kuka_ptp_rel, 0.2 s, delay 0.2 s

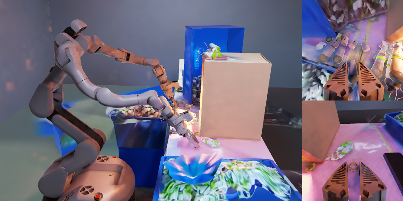R joints -15 -13 -27 -64 44 -48 -26, 757 -177 22, 67 0 -74, 0 -100 0, 46. L joints 6 58 54 -79 -110 44 46, 621 403 25, 41 12 -91, 28 -96 0, 42. Camera 637 -1707 850, -10 93 -34, 99 10 0

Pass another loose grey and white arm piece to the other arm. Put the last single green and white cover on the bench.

R: PTP_REL {A1 -0.18, A2 -0.06, A3 0.04, A4 -0.28, A5 0.03, A6 0.00, A7 -0.04}
R: GRIP(36.7)
L: PTP_REL {A1 -0.04, A2 0.06, A3 0.04, A4 -0.06, A5 0.20, A6 0.08, A7 -0.16}
L: GRIP(32.8)
